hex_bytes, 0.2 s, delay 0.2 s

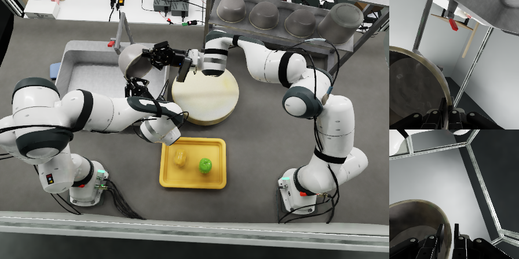R -191 793 629, -92 -38 -12, 33 -89 32, 19. L -283 894 580, -61 -14 78, -76 39 -52, 8. Camera 1220, 1 94 35, 100 -1 0

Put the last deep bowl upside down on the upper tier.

8037FD8037F97F67F4FFF7F77F680680D7FF803FFB
